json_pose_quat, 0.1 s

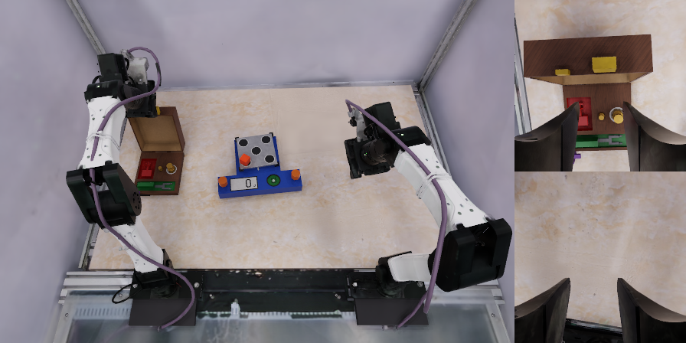R 275 -244 170, 40 9 -91, 22 -98 0, 44. L 462 373 224, 64 -2 -77, -5 -100 -1, 42. Camera -169 10 967, 49 4 -87, 0 -100 -4
{"right": {"position": [0.275, -0.244, 0.170], "rotation": [0.024, -0.973, -0.106, -0.206], "gripper": 0.044}, "left": {"position": [0.462, 0.373, 0.224], "rotation": [0.002, 0.941, -0.024, 0.338], "gripper": 0.042}}

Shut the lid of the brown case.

{"right": {"position": [0.274, -0.244, 0.170], "rotation": [0.024, -0.973, -0.106, -0.205]}, "left": {"position": [0.474, 0.368, 0.228], "rotation": [0.000, 0.941, -0.006, 0.339], "gripper": 0.041}}
